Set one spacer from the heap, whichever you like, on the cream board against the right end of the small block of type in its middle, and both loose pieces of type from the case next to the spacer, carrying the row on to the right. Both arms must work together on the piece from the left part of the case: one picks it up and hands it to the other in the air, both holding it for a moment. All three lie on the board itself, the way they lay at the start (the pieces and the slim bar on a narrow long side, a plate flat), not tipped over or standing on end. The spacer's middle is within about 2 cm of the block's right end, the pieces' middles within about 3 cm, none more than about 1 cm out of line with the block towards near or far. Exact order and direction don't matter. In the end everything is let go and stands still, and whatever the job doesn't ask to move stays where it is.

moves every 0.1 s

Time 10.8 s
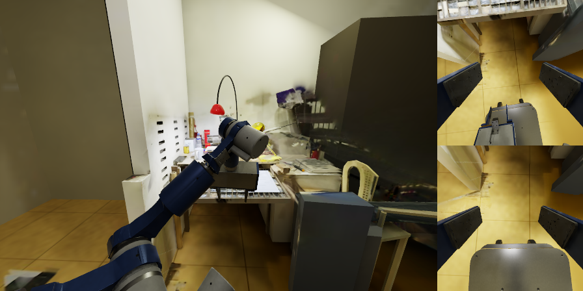C513 R489653330500586552600500499086e549620275 L512578373508587549599500484086e465557299 E500513

R500485500 L500484500
R500488499 L500488500
R500488499 L500488500
R500487500 L500487500
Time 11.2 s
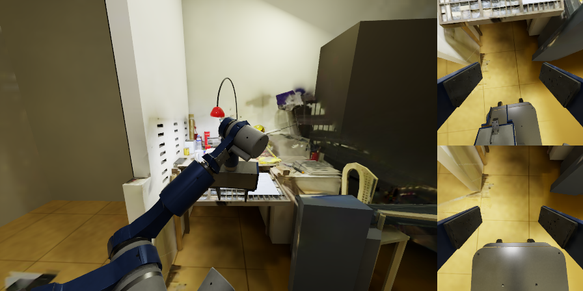C513 R488652328501586552600500499086e548619273 L511578371508587549599500484086e464556297 E500513

R500484500 L500484500
R500484500500499500500 L500484500
R500484500 L500484500
R500484500 L500485500e496484504
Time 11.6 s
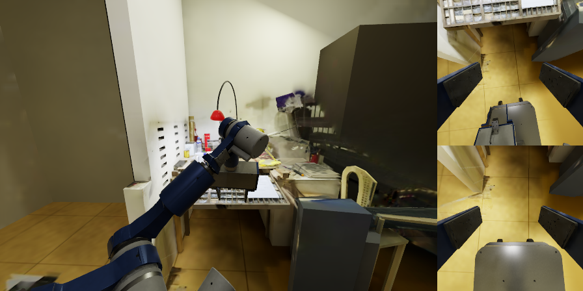C513 R488649329500586552600500500086e549616275 L512575372507587549599500485086e465553298 E500513

R500485500 L500485500e496485505
R500488500 L499488501
R500488500 L499488500
R500487500 L500487500
